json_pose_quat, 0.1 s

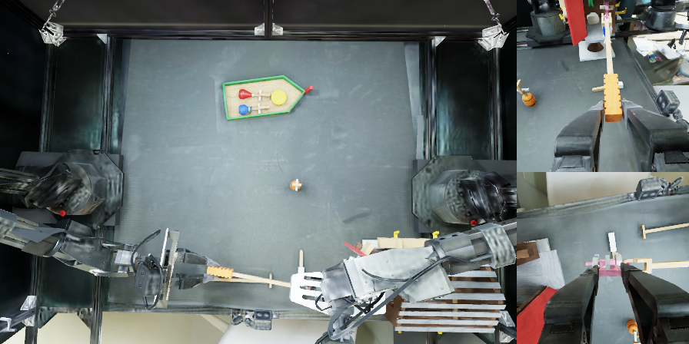R -197 -117 235, -41 3 -91, 12 99 -2, 20. L -165 105 177, -14 -96 -23, -99 14 1, 16. Camera -6 -1 870, 7 2 -100, 2 -100 -2
{"right": {"position": [-0.197, -0.117, 0.235], "rotation": [0.212, -0.059, -0.975, -0.004], "gripper": 0.020}, "left": {"position": [-0.165, 0.105, 0.177], "rotation": [0.473, 0.517, -0.588, 0.403], "gripper": 0.016}}

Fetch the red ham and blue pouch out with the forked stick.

{"right": {"position": [-0.195, -0.109, 0.235], "rotation": [0.212, -0.058, -0.975, -0.005], "gripper": 0.000}, "left": {"position": [-0.165, 0.104, 0.177], "rotation": [0.473, 0.516, -0.588, 0.404], "gripper": 0.000}}
